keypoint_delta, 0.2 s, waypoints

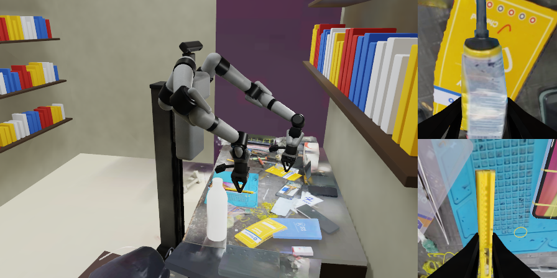R 135 667 1186, 0 100 -1, 28 1 96, 12. L 407 692 1450, -7 100 4, 45 0 89, 43. Base. Camera 725, 0 34 94, 100 0 0

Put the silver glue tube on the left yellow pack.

R496507504506499509496500487 L500503500481501462521500539 B500500500
